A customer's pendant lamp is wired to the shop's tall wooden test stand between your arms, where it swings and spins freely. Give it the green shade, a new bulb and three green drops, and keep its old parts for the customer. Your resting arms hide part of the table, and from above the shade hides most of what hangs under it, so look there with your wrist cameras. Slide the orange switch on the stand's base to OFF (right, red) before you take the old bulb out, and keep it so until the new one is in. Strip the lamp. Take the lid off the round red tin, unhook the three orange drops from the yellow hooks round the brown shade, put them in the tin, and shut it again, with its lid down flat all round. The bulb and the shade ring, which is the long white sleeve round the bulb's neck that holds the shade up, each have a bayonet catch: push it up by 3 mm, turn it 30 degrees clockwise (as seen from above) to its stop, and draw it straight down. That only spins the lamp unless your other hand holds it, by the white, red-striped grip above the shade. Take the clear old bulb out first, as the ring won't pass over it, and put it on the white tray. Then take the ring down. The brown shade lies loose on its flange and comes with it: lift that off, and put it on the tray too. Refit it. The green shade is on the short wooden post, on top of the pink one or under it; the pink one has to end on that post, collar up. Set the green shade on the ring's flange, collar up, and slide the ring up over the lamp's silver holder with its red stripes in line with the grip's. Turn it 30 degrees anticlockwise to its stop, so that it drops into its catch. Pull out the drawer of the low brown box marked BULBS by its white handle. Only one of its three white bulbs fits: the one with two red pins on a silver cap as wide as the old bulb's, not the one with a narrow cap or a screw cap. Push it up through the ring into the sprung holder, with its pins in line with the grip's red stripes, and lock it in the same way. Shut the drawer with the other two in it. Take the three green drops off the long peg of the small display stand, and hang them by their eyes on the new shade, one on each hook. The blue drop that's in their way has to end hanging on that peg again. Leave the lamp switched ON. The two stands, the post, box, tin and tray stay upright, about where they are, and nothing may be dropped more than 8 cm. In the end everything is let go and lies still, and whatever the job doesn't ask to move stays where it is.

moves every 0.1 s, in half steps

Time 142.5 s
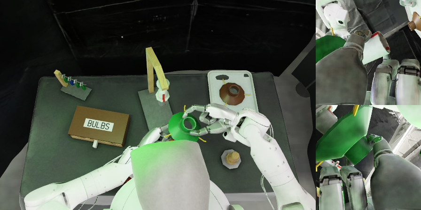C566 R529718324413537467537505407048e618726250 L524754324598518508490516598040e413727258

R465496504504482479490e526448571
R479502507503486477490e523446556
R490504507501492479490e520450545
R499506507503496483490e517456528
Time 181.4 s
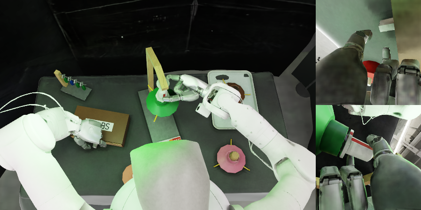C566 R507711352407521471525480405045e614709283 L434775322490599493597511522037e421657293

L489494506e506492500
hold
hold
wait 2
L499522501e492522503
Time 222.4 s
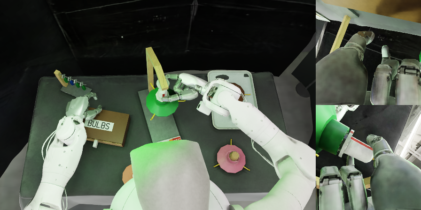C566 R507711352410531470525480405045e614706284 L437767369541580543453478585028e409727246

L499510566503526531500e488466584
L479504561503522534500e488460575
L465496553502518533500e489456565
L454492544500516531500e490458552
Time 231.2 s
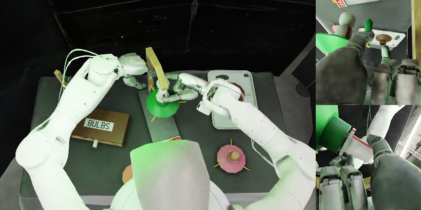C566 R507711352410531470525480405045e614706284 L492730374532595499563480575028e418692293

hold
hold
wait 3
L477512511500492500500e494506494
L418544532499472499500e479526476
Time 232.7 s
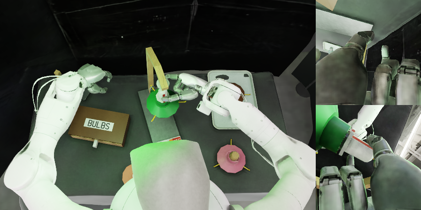C566 R507711352410531470525480405045e614706284 L448753383525596512522483596028e408704278

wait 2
L475518511506486497500e499514490
L410556529521456493500e497544463
L350588524528432494500e494564441
L361578501521442498500e495550448
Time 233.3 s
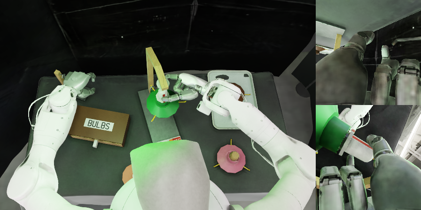C566 R507711352410531470525480405045e614706284 L427764387520592534489467594028e407711272

L439536493508476500500e497520477
L489508497
hold
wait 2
L493502504e503500506
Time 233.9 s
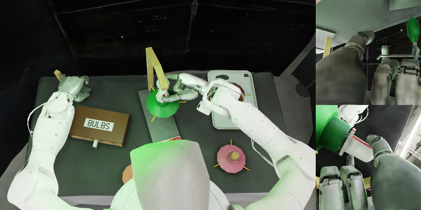C566 R507711352410531470525480405045e614706284 L422767387518591538483465592028e407713270

L479506513e510500515
L465510521e519500527
L458514523e523498534
L461514520e524496535
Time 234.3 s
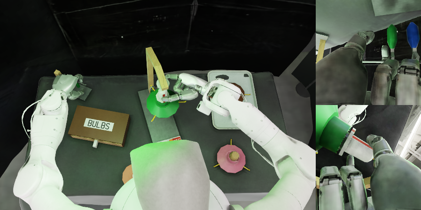C566 R507711352410531470525480405045e614706284 L414770391518591538483465592028e410713275

L469512514e523496531
L482506507e516496521
L494502503e507498510
hold
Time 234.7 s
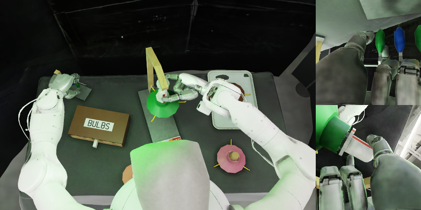C566 R507711352410531470525480405045e614706284 L411771392518591538483465592028e413712278

hold
hold
hold
L500500500500502500478
L500500500500502500478
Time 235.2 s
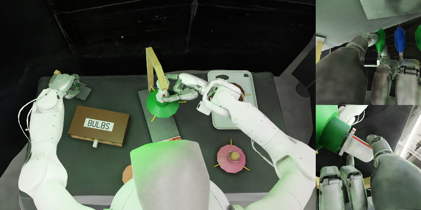C566 R507711352410531470525480405045e614706284 L411771392519591538484465592015e413712278

L500500500500500500495
L499502499499500501495
hold
L500496500
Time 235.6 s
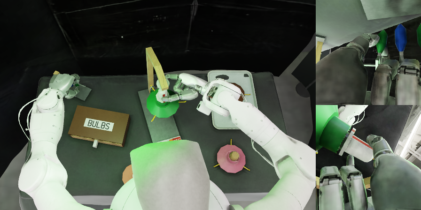C566 R507711352410531470525480405045e614706284 L411771392518591537484465592011e413712278

L500492500
L499494501
hold
hold
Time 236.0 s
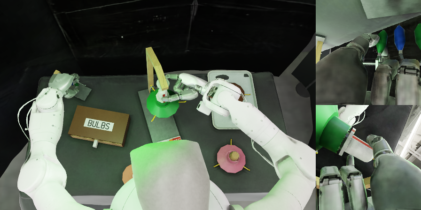C566 R507711352410531470525480405045e614706284 L411770392518591537484466592011e413712278

hold
hold
hold
L513500496e493504490
L532500484e483508472
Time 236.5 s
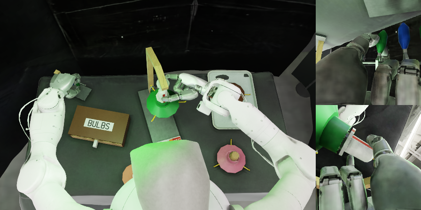C566 R507711352410531470525480405045e614706284 L413770392518591537484465592011e412712277

L534500480e480508469
L515502487e490504485
hold
hold
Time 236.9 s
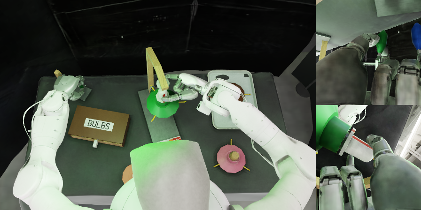C566 R507711352410531470525480405045e614706284 L417770389518591537484465593011e410713273

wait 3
L510500496e496502493
L531500486e489506480
L537500483e489506477
L518502490e494502489
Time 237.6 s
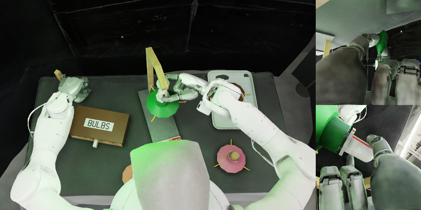C566 R507711352410531470525480405045e614706284 L422770387518591537484465592011e408714270

L503502497
hold
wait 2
L520478489
L539454480
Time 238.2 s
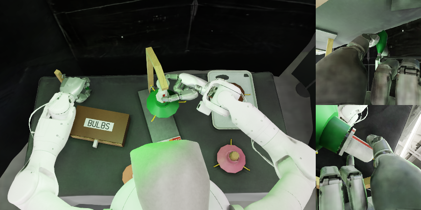C566 R507711352410531470525480405045e614706284 L425767386518591537484465592011e407714269

L524470487
L503494497
hold
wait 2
R500500500500484500500
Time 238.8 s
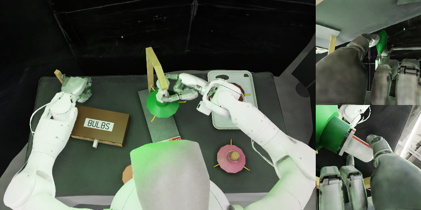C566 R507711352410531468527480406045e613706285 L427764385518591537484466592011e405713267

R500500500500468500500
R499498499501464501500
R497498500501462501500
R496498499500462500500
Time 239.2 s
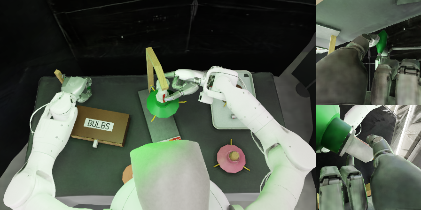C566 R507711352422531445551480416045e605704293 L427764385518591537484465592011e405713267

R496496499500464500500
R496498499500464500500
R496498499500464500500
R496498499500480500500
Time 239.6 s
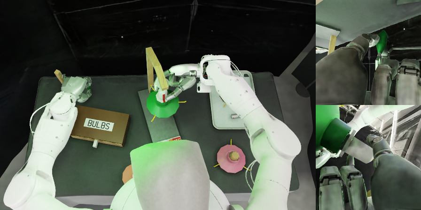C566 R507711351438531428570480432045e594701301 L427764385518591537484465592011e405713267

R497496500
hold
hold
R500500500500500500472
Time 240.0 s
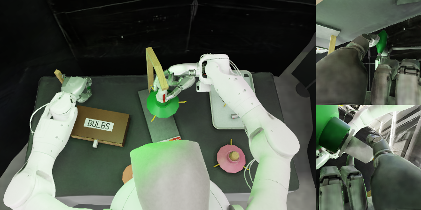C566 R507711351439531427571480433038e593701301 L427764385518591537484465592011e405713267

R500500500500500500472
R499502501500500500490
R500502500500500500491
R501502501501500499491
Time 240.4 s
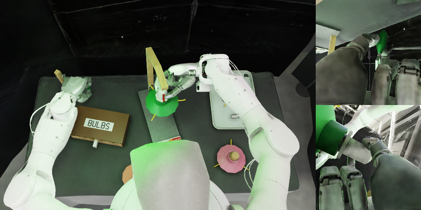C566 R507711351439530427572481433031e594701301 L427764385518591537484465592011e405713267

R501502501501516499490
R499502501500530500490
R503502503500534500490
R504502501500536500490
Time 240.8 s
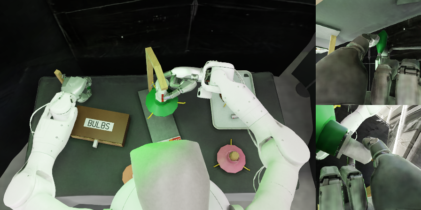C566 R506711351426531441556481420031e602704295 L427764385518591537484465592011e405713267

R506502503499536499490
R504502501499536499490
R503502503500536500490
R504502504500536500490
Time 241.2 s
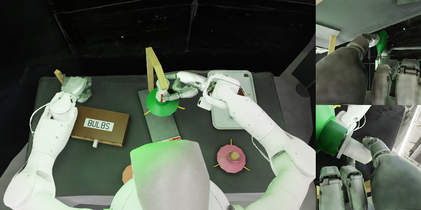C566 R507711351413531462533481408031e611706286 L427764385518591537484465592011e405713267

R503502503500536500490
R504502504500536500490
R506502503500536500490
R506502503500536500490
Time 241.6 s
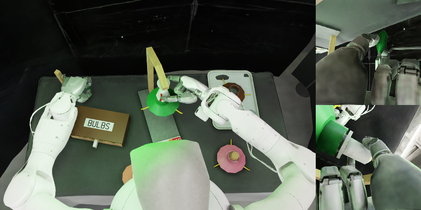C566 R507711352406531487508481402031e616707280 L427764385518591537484465592011e405713267

R504502501499536499490
R503502500499534499490
R501502501500534500490
R503502500500534500490
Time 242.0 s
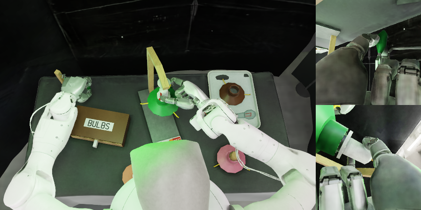C566 R507711352406531512482481403031e618708278 L427764385518591537484465592011e405713267

R503502500499536501490e500488508
R503502500499536501490e496484518
R503502500499520499490
hold
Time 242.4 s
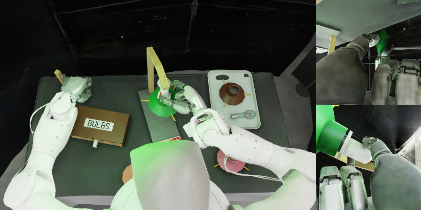C566 R507711352409531529464481409031e617707280 L427764385518591537484465592011e405713267

hold
hold
hold
hold
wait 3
